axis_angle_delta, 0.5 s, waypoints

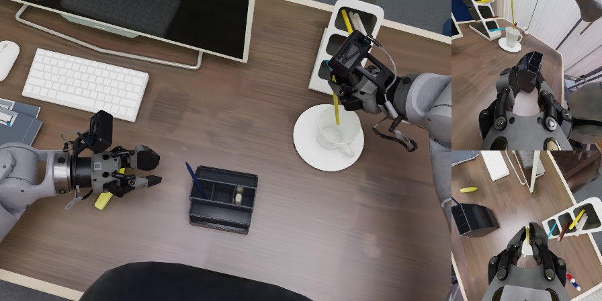R 576 -112 266, 30 69 -66, 92 -39 0, 6. L 349 173 203, 32 -93 -19, -86 -37 36, 32. Camera 190 -4 1034, 27 7 -96, 25 -97 0

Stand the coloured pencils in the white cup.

right position: 0.9 -0.4 -10.6; rotation: -0.91 0.41 -0.03 6.8; gripper: 0.0
left position: 0.0 0.0 0.0; rotation: -0.78 -0.16 0.60 0.2; gripper: 3.2
